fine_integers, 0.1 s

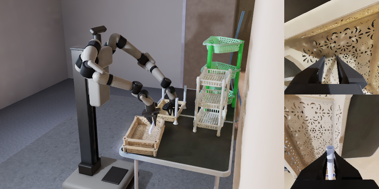R 483 -261 122, 18 3 -98, 97 13 19, 15. L 506 117 17, 1 -5 -100, -95 31 -2, 33. Camera 918 -1653 842, -32 88 -34, 94 34 0
48307,-26117,12156,19804,22755,2213,1511,50553,11744,1730,18273,-25236,679,3327

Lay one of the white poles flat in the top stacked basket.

48234,-26018,8999,19759,22855,2113,0,49971,12036,812,18220,-25132,502,3324
